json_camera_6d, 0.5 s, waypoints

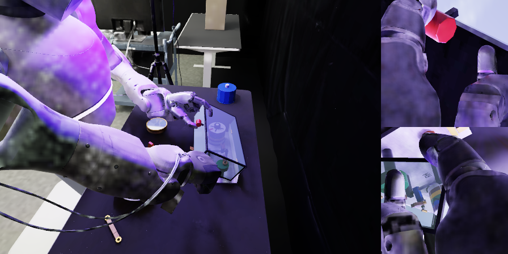R 19 147 659, 2 59 81, -97 21 -13, 27, tips -48 -74 194, -46 -113 199, -27 -77 97, -7 -80 92, 12 -87 82. L 42 -22 815, 61 75 -25, 78 -62 1, 52, tips -51 63 191, -51 129 198, -27 81 97, -7 82 90, 12 88 79. Camera 653, 0 -78 -63
{"right": {"position": [0.019, 0.147, 0.659], "rotation": [0.248, 0.782, -0.572, -0.969, 0.211, -0.132], "gripper": 0.027, "thumb": [-0.048, -0.074, 0.194], "index": [-0.046, -0.113, 0.199], "middle": [-0.027, -0.077, 0.097], "ring": [-0.007, -0.080, 0.092], "little": [0.012, -0.087, 0.082]}, "left": {"position": [0.042, -0.022, 0.815], "rotation": [0.149, 0.205, 0.967, 0.782, -0.623, 0.012], "gripper": 0.052, "thumb": [-0.051, 0.063, 0.191], "index": [-0.051, 0.129, 0.198], "middle": [-0.027, 0.081, 0.097], "ring": [-0.007, 0.082, 0.090], "little": [0.012, 0.088, 0.079]}}

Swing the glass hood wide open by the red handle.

{"right": {"position": [0.019, 0.147, 0.659], "rotation": [0.246, 0.783, -0.571, -0.969, 0.210, -0.131], "gripper": 0.027, "thumb": [-0.048, -0.074, 0.194], "index": [-0.046, -0.113, 0.199], "middle": [-0.027, -0.077, 0.097], "ring": [-0.007, -0.080, 0.092], "little": [0.012, -0.087, 0.082]}, "left": {"position": [0.042, -0.024, 0.806], "rotation": [0.252, 0.079, 0.965, 0.779, -0.608, -0.154], "gripper": 0.018, "thumb": [-0.045, 0.076, 0.188], "index": [-0.045, 0.114, 0.194], "middle": [-0.027, 0.081, 0.097], "ring": [-0.007, 0.082, 0.090], "little": [0.012, 0.088, 0.079]}}
